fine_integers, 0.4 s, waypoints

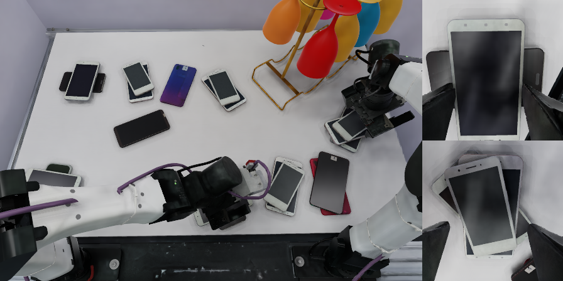R 360 -429 63, 14 -45 -88, -95 -32 1, 90. L 144 -40 30, 20 -53 -82, -93 -36 1, 78. Camera -5 -6 704, 42 -1 -91, -1 -100 1
36015,-42856,6300,22702,-16248,5561,8991,14409,-4028,2956,22312,-15359,6930,7850

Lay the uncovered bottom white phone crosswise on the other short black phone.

36010,-42831,6301,22760,-16171,5582,9020,14686,-4326,3034,22327,-15330,7112,3833
